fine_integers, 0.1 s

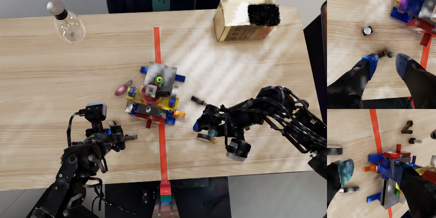R 225 -113 145, -16 64 -75, 17 77 62, 50. L 241 128 105, 38 -15 -91, 4 -98 18, 25. Camera 154 1 750, 22 -2 -98, -5 -100 1
22514,-11257,14480,-1597,-27580,-9945,4958,24056,12810,10516,29180,1093,5763,2494

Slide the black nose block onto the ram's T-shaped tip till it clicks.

22522,-11272,14462,-1619,-27582,-9930,4964,25296,14084,10541,29102,2545,3886,2578
